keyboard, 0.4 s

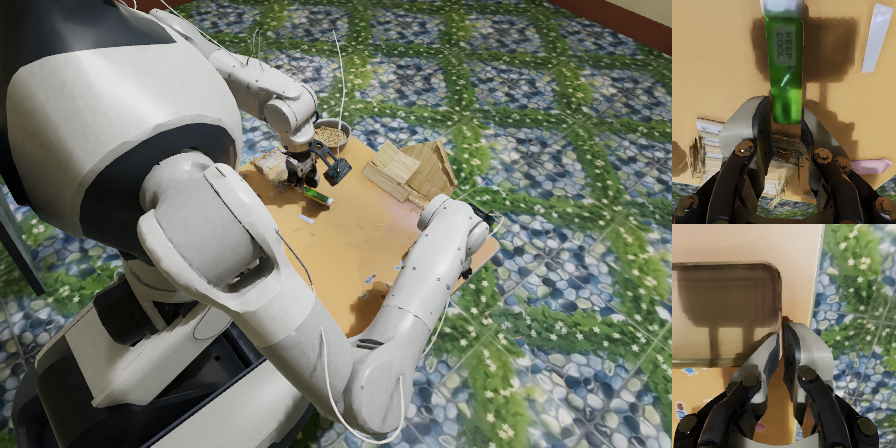R 256 817 519, 24 94 25, 72 0 -69, 2. L -76 824 773, 8 100 -4, -54 1 -84, 20. Camera 859, 0 78 62, 100 0 0

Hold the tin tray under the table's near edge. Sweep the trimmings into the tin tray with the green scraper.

R> a42 s36 e1 j1 x2 L> a22 f1 s17 q16 x20
